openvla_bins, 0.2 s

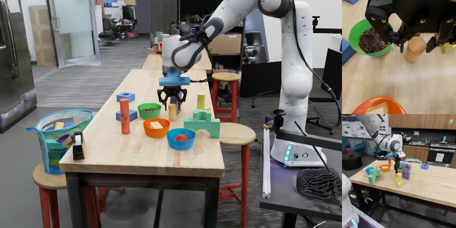R 6 -26 1477, 1 93 37, 100 -2 1, 59. Camera 569, 0 -93 -36

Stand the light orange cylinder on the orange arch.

128 128 128 128 128 128 49
